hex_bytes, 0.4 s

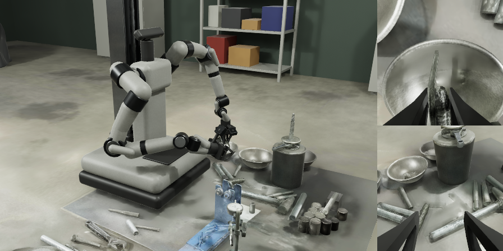R 179 691 1559, 75 35 56, 57 8 -82, 49. L 216 834 2006, 4 100 -3, -94 3 -35, 23. Base. Camera 947, 0 34 94, 100 0 0

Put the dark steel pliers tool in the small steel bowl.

8AF71A78389CA157826FB6E280A9BC7CE7C0845FFF800800800
